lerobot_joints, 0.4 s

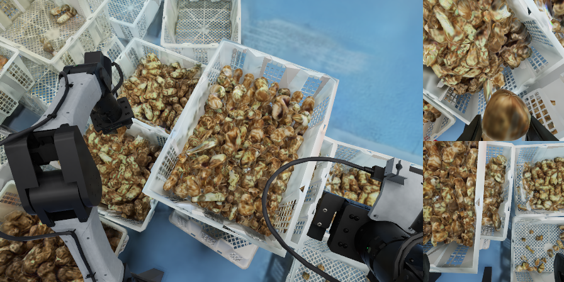R joints -12 77 98 -84 -5 -10, 272 -191 687, 47 0 -88, -1 -100 0, 98. L joints 27 128 99 -61 0 -17, 375 347 398, -1 0 -100, 70 -71 -1, 34. Camera 160 3 1119, 34 11 -93, 33 -94 1
{"right_j1.pos": -12.2, "right_j2.pos": 76.6, "right_j3.pos": 97.6, "right_j4.pos": -83.9, "right_j5.pos": -5.5, "right_j6.pos": -10.2, "right_grip.pos": 100, "left_j1.pos": 27.3, "left_j2.pos": 128.1, "left_j3.pos": 98.9, "left_j4.pos": -61.3, "left_j5.pos": -0.1, "left_j6.pos": -16.9, "left_grip.pos": 35}

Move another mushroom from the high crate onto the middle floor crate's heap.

{"right_j1.pos": -12.2, "right_j2.pos": 76.6, "right_j3.pos": 97.6, "right_j4.pos": -83.9, "right_j5.pos": -5.5, "right_j6.pos": -10.2, "right_grip.pos": 100, "left_j1.pos": 32.2, "left_j2.pos": 137.6, "left_j3.pos": 100.9, "left_j4.pos": -54.7, "left_j5.pos": 0.0, "left_j6.pos": -25.7, "left_grip.pos": 32}
